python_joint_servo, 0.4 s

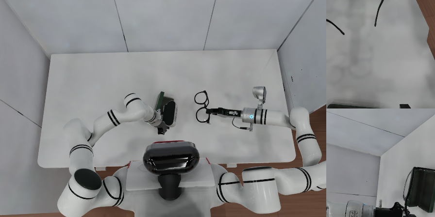R joints 7 73 -107 -77 -42 -70 158, 309 -168 243, 25 90 -36, 11 -40 -91, 1. L joints -49 -107 122 87 123 80 -141, 289 0 98, 2 -34 -94, -98 18 -8, 0. Camera -46 14 1291, 34 0 -94, -3 -100 -1
right.servo_j([0.114, 1.266, -1.869, -1.339, -0.740, -1.216, 2.755])
right.gripper.move(0.001)
left.servo_j([-0.847, -1.864, 2.124, 1.526, 2.140, 1.389, -2.458])
left.gripper.move(0.000)

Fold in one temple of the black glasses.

right.servo_j([0.130, 1.341, -1.874, -1.283, -0.722, -1.259, 2.705])
right.gripper.move(0.000)
left.servo_j([-0.487, -1.815, 2.095, 1.766, 2.153, 1.174, -2.413])
